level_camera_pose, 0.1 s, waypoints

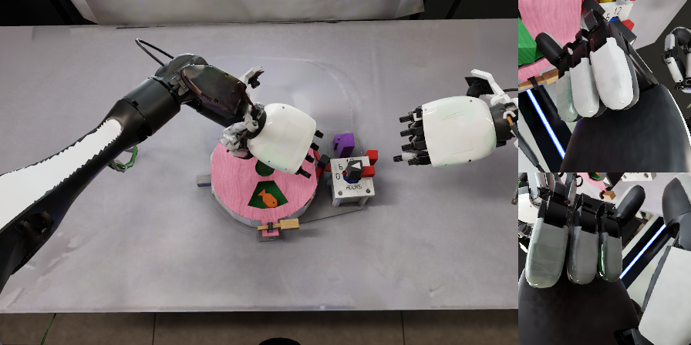R 238 704 278, -16 97 -17, 99 16 4, 17, tips 32 91 72, 37 51 75, 25 72 2, 41 69 -11, 56 66 -23. L -15 741 289, -25 93 -26, 95 17 -28, 33, tips 28 -103 74, 32 -48 81, 11 -76 7, 25 -76 -5, 41 -76 -18. Camera 856, -3 94 33, 100 3 0
R559676319484597483599516504017t500500500i500500500m500500500r500500500l500500500 L496685322475593474595517472033t500500500i500500500m500500500r500500500l500500500

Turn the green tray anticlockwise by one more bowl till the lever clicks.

R560676320485597483599516504022t500499500i500502499 L496687322475593474595517472040i500499499
